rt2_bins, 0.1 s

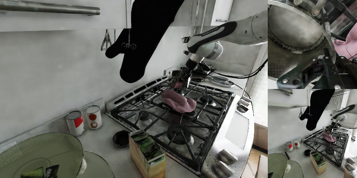R 677 -288 149, 38 13 -91, -62 77 -15, 8. Camera 274 561 503, 65 -62 -43, -69 -72 -1

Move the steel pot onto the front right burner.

0 128 128 129 128 128 128 255
